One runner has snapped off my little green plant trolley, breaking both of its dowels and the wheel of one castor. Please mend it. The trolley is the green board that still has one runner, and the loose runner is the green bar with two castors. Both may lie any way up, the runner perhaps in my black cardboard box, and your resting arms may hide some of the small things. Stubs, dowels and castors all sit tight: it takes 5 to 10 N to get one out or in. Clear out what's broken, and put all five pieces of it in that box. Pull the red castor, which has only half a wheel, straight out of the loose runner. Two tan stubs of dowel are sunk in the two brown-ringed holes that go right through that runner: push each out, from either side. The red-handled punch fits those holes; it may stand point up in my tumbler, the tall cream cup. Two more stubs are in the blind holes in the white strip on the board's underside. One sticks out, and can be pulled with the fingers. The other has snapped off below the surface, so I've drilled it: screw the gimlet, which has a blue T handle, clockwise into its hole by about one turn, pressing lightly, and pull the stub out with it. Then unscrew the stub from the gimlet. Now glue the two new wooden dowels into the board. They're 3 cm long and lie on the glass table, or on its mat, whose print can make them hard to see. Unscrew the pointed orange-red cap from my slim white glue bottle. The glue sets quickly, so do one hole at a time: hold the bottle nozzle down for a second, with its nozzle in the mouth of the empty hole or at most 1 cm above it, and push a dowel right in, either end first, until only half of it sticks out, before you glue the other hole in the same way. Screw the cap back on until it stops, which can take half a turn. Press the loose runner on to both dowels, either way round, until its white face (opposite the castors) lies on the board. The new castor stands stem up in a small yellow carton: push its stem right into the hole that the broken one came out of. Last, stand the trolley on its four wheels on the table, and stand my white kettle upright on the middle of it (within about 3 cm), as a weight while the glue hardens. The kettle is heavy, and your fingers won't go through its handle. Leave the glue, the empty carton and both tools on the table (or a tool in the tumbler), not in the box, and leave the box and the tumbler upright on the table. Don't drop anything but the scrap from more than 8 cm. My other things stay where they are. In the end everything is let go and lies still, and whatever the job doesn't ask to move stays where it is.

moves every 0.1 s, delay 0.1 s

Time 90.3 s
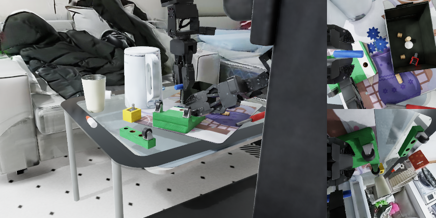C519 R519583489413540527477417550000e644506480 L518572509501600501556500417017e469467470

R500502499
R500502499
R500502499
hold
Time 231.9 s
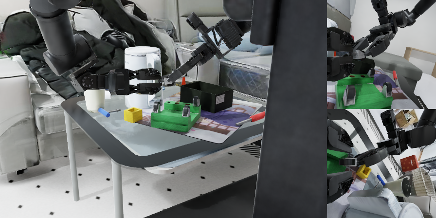C519 R503562496421557479493527596043e630488522 L499561497588509548505596473010e447489426

R500501500500500500460
R500501500500500500460
R500502500500500500465
R500501500500500500481
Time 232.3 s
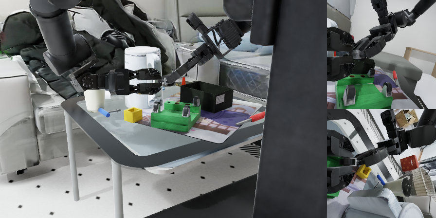C519 R503562496421557479493527596020e630489522 L499561497588509548505596473010e447489426

R500501500500500499481
R500501500500500499481
hold
hold
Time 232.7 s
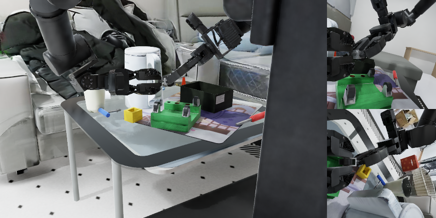C519 R503562496421557479493527596020e630489522 L499562497587509548505596473010e447489426

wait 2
L500500500500500500520
L500500500500500500520
L500500500500500500517
R499498500 L500500500500500500507
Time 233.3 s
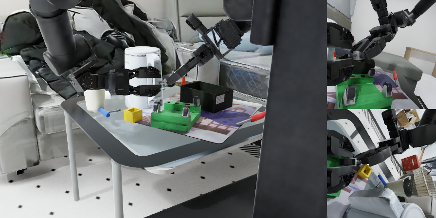C519 R503563496422558479494526596020e630489522 L499561497587509548505596473024e447489426

hold
hold
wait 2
R500500500505497502490 L487499493
R500500500509494503490 L474498486
